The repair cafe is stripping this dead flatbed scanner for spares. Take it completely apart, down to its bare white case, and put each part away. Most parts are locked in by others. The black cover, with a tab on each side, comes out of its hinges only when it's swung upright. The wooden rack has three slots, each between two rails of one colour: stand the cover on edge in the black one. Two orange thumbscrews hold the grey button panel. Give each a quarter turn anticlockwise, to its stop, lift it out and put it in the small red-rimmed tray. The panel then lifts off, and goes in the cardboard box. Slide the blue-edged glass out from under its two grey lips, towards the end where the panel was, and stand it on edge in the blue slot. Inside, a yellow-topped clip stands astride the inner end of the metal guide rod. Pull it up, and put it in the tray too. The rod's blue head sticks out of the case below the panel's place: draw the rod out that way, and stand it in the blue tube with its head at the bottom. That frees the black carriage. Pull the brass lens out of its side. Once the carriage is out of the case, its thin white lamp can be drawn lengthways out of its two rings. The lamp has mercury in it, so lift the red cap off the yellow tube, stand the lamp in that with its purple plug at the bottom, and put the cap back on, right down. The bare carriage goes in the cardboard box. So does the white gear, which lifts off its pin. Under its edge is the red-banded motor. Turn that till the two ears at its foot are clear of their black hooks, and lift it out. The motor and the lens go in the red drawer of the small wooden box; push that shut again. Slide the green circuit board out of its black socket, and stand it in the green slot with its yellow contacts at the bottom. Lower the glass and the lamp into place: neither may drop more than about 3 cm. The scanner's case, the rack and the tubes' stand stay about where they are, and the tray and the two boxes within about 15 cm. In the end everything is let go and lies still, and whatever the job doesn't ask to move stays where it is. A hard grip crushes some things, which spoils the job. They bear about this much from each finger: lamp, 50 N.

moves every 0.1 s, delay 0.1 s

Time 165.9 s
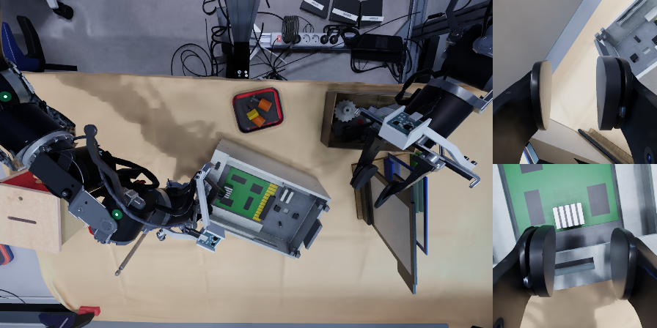C609 R488610192542585469446496416037e426572244 L545581209451509414442570541029e607558288

R521495495508487510500
R512496497504493505500
R506497498
R501498499
hold
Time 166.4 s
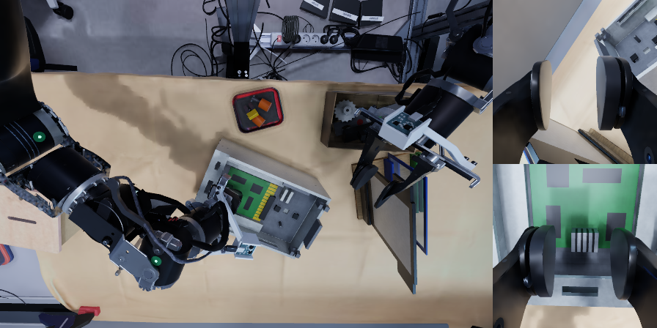C609 R495609191535592484460500408037e437568232 L545581209451509414442570541029e607558288

hold
R499507500502500505500
R499514499504500509500
R501518499504500508500
R502519499502500506500e510495493
R501518500501500503500e504496496
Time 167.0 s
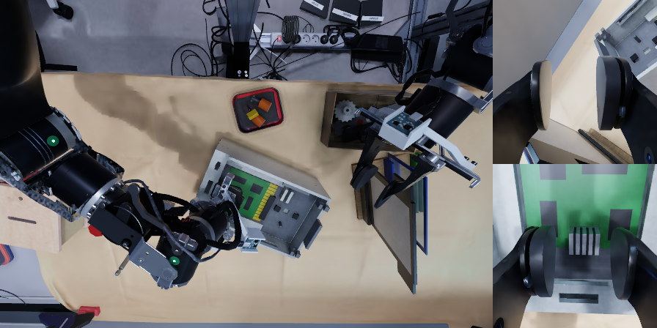C609 R495615191526596489460500408037e440568231 L545581209451509414442570541029e607558288

R500514499
R500507499
R501503500
R501501500500500500463
R501501500500500500463
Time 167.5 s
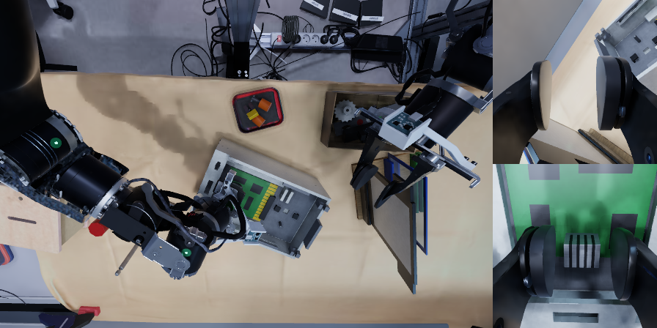C609 R494619191524597489460499408030e441567230 L545581209451509414442570541029e607558288

R501501500500500500477
R501501500500500500477
R501500500500500500477
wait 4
R498500501
R496499502
R493499503
R492498504
R493494502
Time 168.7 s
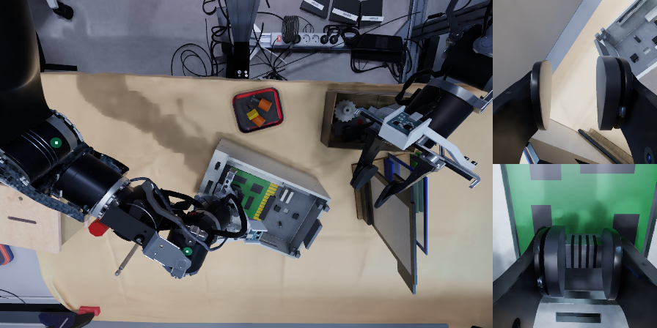C609 R494619192524596489461499408024e441567230 L545581209451509414442570541029e607558288

R494489501
R497485500
R499482499
R503473497 L497500498497499495500
R504466495 L494500495494499489500
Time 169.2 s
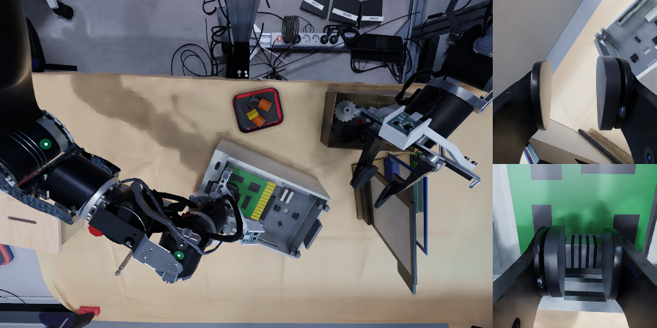C609 R493615194523597491461501408024e439565230 L545581209451510413443572540029e607559288

R508461492498502497490e498474489 L489498493492498484500
R510460492498504495490e498473489 L487496491490497481500
R513463491497508491490 L484493490489498481500
R515467491498513486490 L484493489489498481500
R518471492499515483490 L484493489488498482500
